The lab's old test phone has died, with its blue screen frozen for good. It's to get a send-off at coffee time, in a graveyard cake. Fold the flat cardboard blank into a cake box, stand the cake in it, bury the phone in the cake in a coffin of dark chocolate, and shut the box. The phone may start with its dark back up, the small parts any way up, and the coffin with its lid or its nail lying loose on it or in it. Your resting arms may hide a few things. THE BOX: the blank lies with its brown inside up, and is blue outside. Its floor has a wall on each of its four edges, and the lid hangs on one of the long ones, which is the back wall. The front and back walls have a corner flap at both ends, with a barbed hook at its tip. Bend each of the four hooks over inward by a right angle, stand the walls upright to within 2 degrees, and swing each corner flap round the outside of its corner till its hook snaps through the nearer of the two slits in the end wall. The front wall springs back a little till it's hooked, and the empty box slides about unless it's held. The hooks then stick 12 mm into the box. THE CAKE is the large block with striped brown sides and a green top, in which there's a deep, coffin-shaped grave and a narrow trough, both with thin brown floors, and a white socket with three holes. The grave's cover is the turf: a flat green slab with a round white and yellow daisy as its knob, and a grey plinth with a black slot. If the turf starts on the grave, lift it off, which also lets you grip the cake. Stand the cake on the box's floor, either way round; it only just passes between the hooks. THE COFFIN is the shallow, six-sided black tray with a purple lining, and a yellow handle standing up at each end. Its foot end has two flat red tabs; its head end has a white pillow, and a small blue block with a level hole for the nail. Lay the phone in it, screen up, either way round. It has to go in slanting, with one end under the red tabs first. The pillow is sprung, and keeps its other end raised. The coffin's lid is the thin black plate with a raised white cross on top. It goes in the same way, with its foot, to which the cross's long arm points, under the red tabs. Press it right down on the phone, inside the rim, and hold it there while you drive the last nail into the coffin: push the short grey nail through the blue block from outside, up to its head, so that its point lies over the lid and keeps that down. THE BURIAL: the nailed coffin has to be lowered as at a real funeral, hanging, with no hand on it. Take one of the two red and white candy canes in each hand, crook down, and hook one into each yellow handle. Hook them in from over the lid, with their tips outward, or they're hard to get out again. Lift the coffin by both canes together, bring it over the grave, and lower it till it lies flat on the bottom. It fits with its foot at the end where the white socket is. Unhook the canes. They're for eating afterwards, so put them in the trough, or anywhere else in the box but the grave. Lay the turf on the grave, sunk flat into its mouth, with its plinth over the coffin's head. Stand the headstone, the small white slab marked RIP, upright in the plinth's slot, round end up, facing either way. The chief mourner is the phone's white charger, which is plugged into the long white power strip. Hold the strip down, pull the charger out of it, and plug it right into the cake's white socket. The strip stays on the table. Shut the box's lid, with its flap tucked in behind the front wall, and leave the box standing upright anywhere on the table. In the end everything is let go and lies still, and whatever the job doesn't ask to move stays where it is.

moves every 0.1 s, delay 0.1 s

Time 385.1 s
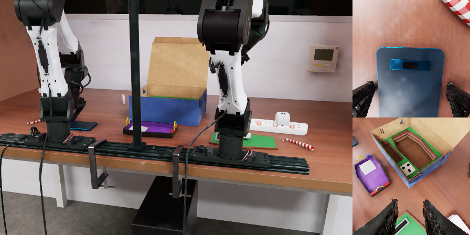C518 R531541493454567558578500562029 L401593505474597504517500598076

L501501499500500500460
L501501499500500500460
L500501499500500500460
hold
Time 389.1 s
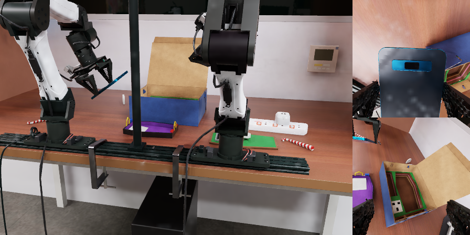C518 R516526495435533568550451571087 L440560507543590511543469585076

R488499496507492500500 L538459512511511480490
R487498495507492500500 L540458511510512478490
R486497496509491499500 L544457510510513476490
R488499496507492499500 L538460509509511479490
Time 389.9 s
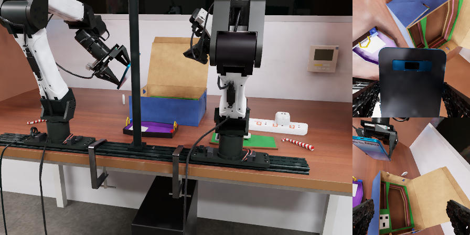C518 R511521496427521565539435566087 L458549510570571509545446571076

R487498496508491499500 L542452504506512475490
R488500496506493499500 L536456503505511478490
R487499496507492499500 L537454500504512478490
R487499497508492499500 L540451501505513476490
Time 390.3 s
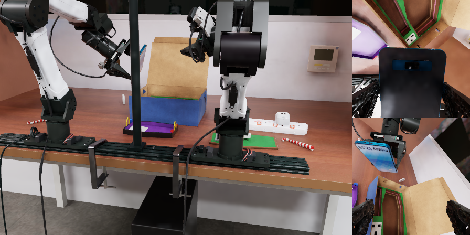C518 R508519496423516561534428561087 L468544512581558506541436565076

R489501497506493499500 L534455500504511479490
R490503497505493499500 L532456497502512479490
R490503498505494499500 L532456497502512479490
R490502498506493499500 L531459496501512480490
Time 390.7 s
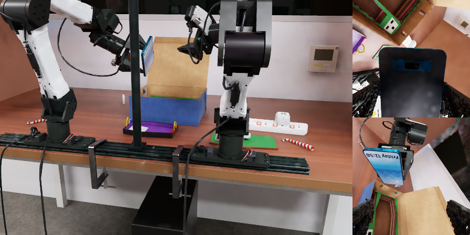C518 R505515495419510557528421554087 L479536515591541502533423555076

R492505499503495500500 L521467492498510485490
R493506499502496500500 L517472491497510488490
R493507499501496500500 L517474492499509488490
R494505499501496500500 L517475493500509488490
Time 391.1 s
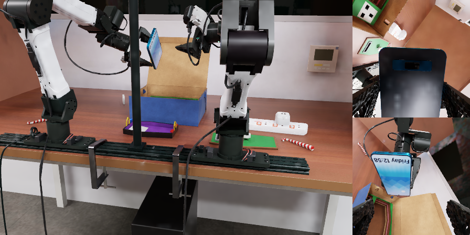C518 R503514495416507554526417550087 L485530515595531497528419552076

R494506499500497499500 L514477491498509490490
R494506499500497499500 L512482491497509492490
R495505499501497499500 L511482492498508492490
R496504500502497500500 L510481492499508492490
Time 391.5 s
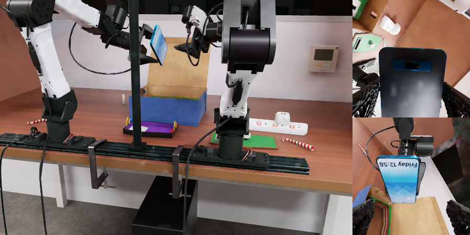C518 R502514495415507552524417550087 L489528515597524494524417550076

R495503500502497500500 L510482492499508493490
R495505499 L509484492499507494490
R496508499 L506486492499506495490
R497507500 L504486492499506496490
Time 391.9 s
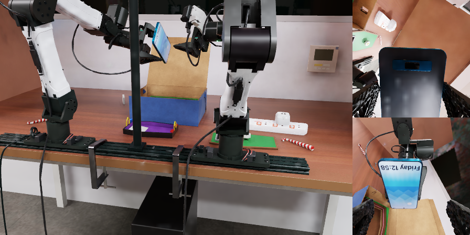C518 R501513495414505551523415547087 L491526515598520492522416550076

R497507500 L503487493499506496490
R497507500 L503486493500506496490
R498507500 L503486493500505497490
R498507500 L503486494501505497490
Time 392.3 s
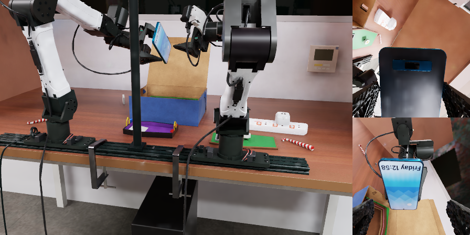C518 R501513495414505551523415547087 L491526515597520491522417551076

R498507500 L503486494501505496490
R498507500 L503486494501505496490
R498507500 L503486494501505497490
R498507500 L503486493501505497490
R498506500 L503486494501505497490
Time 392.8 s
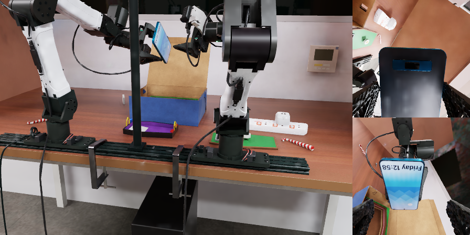C518 R501514495414505551523415548087 L491526515598520491522417551076

R499504500 L503486494501505497490
L503486494502505496490
L503486494502505496490
L503486494501505497490
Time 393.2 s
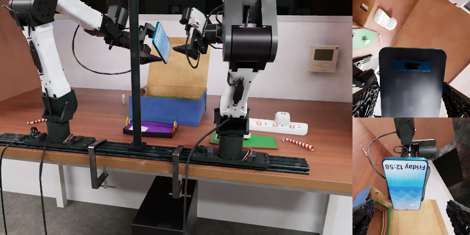C518 R501515495414506550523416549087 L491526515598520491522417551076

L502486494501505497490
L503486494501505497490
L503486494502505496490
L503486494502505496490
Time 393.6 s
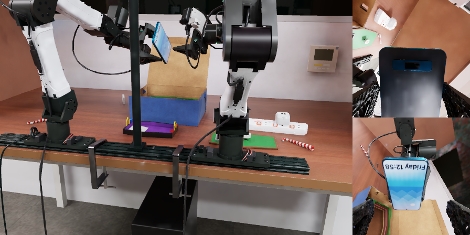C518 R501515495414506550523416549087 L491526515597520491522417551076

L503482492502506496490
L504479490502507495490
L504479491502507495490
L503479491502507495490
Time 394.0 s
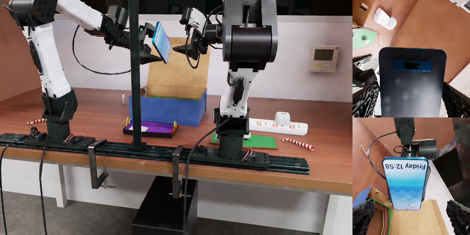C518 R501515495414506550523416549087 L491526514597520490522417551076

L503482494502505496490
L502485496502504497490
L502487497502503497490
L502487497502503497490
L502487497502503497490
L502487497502503497490
L502487497502503497490
L502487497502503497490
L502487497502503497490
L502487497502503497490
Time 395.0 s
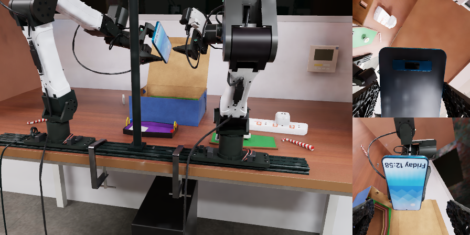C518 R501515495414506550522416549087 L491526514598519489522417551076

L502488497501503498490
L501489497501503498490
L502489498502502498490
L502489498502502498490
